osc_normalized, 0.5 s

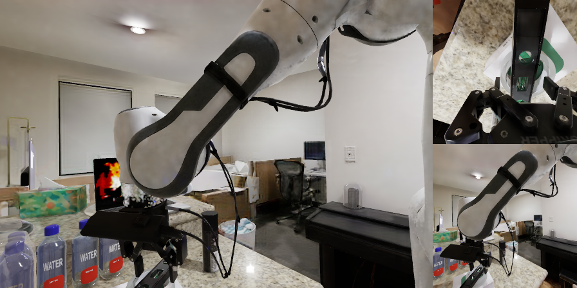R 448 179 111, 8 -15 -99, 86 51 0, 75. Camera 39 399 377, 71 -70 2, -70 -71 -2

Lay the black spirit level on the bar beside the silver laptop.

[0.001, 0.002, 0.004, 0.000, 0.000, 0.000, 0.31]
